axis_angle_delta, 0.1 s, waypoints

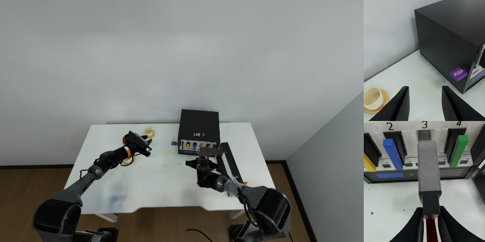R 336 -156 148, 67 -9 -73, -13 -99 0, 14. L 418 126 234, 71 -58 -39, -65 -76 -5, 29. Camera -51 -34 945, 64 -2 -77, -3 -100 1

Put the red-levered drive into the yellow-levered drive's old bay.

right position: 1.0 0.0 -0.2; rotation: -0.96 0.13 0.25 0.6; gripper: 0.0
left position: 0.0 0.1 -0.1; rotation: 0.14 0.37 0.92 0.4; gripper: 3.0
